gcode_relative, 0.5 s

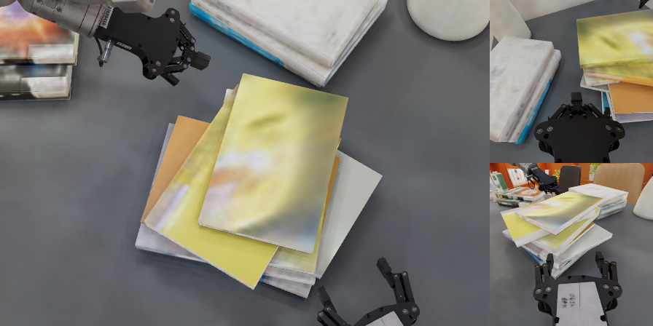R 290 -60 87, 65 74 -18, 75 -66 0, 70. L 474 224 102, 20 -86 -47, -98 -16 -12, 0. Camera 120 3 801, 33 15 -93, 41 -91 0

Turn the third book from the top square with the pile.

T1 G91 G1 X-2.6 Y2.6 Z-0.9 A-0.1 B0.0 C0.4 S69.8
T2 G91 G1 X1.4 Y-3.6 Z-2.4 A-0.1 B0.1 C-0.8 S0.0
